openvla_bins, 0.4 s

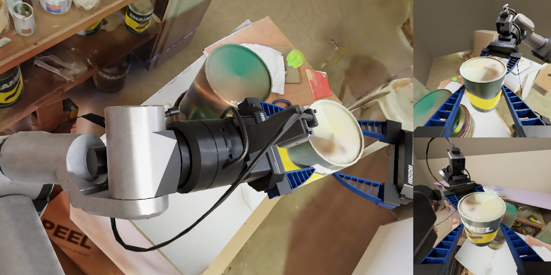R 222 23 622, -97 -25 6, 25 -86 45, 85. L 140 10 591, 79 -6 61, 28 92 -27, 83. Camera 938, 31 -36 -88

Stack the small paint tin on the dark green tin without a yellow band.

130 118 115 130 125 130 199 129 118 115 130 132 127 198
